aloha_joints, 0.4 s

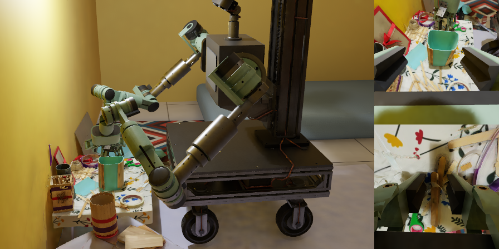R joints 140 -87 -108 -74 28 114 -30, 540 -176 28, 0 0 -100, 93 -38 0, 27. L joints 44 64 -50 -105 -72 62 17, 549 101 227, 9 -75 -65, -99 -12 -1, 68. Torso joints 46. Base. Head 0 58. Camera 440 1645 876, -12 -93 -34, -99 13 0
[0.767, 1.110, -0.870, -1.834, -1.261, 1.090, 0.302, 0.90, 2.443, -1.520, -1.893, -1.285, 0.494, 1.986, -0.517, 0.36, 0.046, 0.000, 0.000, 0.000, 0.000, 1.010]

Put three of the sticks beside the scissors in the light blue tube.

[0.767, 1.110, -0.870, -1.834, -1.261, 1.090, 0.302, 0.93, 2.437, -1.520, -1.897, -1.270, 0.491, 1.965, -0.524, 0.39, 0.046, 0.000, 0.000, 0.000, 0.000, 1.008]
